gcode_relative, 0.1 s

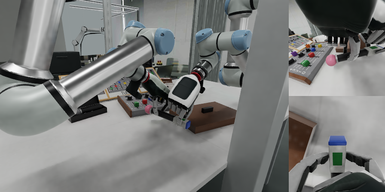R 68 54 71, 17 4 -98, -25 97 0, 31, tips 27 106 205, 30 150 206, 11 102 144, -14 105 142, -31 108 141. L 186 86 77, 0 0 -100, 25 -97 0, 29, tips -30 97 212, -32 141 212, -14 98 148, 10 103 143, 26 109 141. Camera -361 557 398, 78 -54 -31, -57 -82 0

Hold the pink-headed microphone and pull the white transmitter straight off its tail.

T1 G91 G1 X-2.3 Y-0.7 Z-0.2 A0.0 B0.0 C0.0 S0.0
T2 G91 G1 X4.9 Y1.6 Z-0.1 A0.0 B0.0 C0.0 S0.0
